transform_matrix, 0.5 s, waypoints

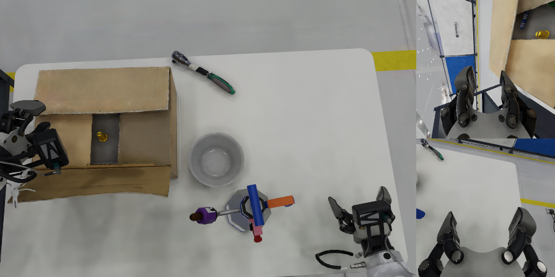R 374 -327 92, 94 8 -34, 13 -99 11, 109. L 551 332 258, 79 -38 -48, -54 -5 -84, 51. Camera 302 16 970, 24 -2 -97, -6 -100 0
right matrix: 0.322 0.125 0.938 0.374 0.145 -0.986 0.082 -0.327 0.936 0.109 -0.336 0.092; gripper: 0.109
left matrix: -0.296 -0.537 0.790 0.551 -0.925 -0.045 -0.378 0.332 0.239 -0.842 -0.483 0.258; gripper: 0.051

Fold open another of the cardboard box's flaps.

left matrix: -0.061 -0.633 0.772 0.558 -0.996 -0.014 -0.090 0.239 0.068 -0.774 -0.629 0.188; gripper: 0.050
